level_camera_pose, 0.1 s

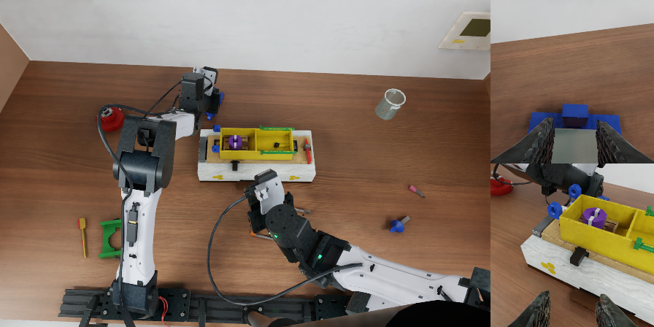R 36 672 273, -43 37 82, 89 0 46, 29. L -92 803 663, 22 52 82, 97 0 -25, 27. Camera 836, 2 89 45, 100 -2 0
R509668318457537582589500546029 L477701416522552582597500475027

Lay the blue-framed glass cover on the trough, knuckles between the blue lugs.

R509668318457538582589500546030 L477701417522552582597500475026
